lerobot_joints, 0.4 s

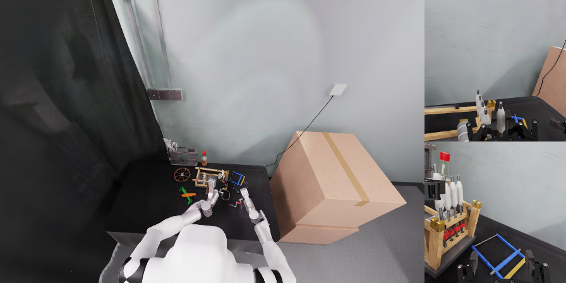R joints 11 33 -27 -80 16 -6 -2, 587 -223 86, 94 31 -12, 33 -90 30, 71. L joints -40 8 71 -66 -51 -19 28, 592 -96 149, 92 -40 -1, -38 -89 25, 13. Camera -54 -29 1213, 69 3 -73, 7 -100 3
{"right_j1.pos": 11.0, "right_j2.pos": 33.4, "right_j3.pos": -27.3, "right_j4.pos": -80.4, "right_j5.pos": 16.4, "right_j6.pos": -6.5, "right_j7.pos": -2.0, "right_grip.pos": 100, "left_j1.pos": -39.5, "left_j2.pos": 7.9, "left_j3.pos": 70.8, "left_j4.pos": -66.1, "left_j5.pos": -50.8, "left_j6.pos": -18.5, "left_j7.pos": 28.2, "left_grip.pos": 18}

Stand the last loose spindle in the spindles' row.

{"right_j1.pos": 11.0, "right_j2.pos": 33.4, "right_j3.pos": -27.3, "right_j4.pos": -80.4, "right_j5.pos": 16.4, "right_j6.pos": -6.5, "right_j7.pos": -2.0, "right_grip.pos": 100, "left_j1.pos": -38.2, "left_j2.pos": 5.3, "left_j3.pos": 71.0, "left_j4.pos": -64.9, "left_j5.pos": -48.4, "left_j6.pos": -19.4, "left_j7.pos": 35.0, "left_grip.pos": 0}
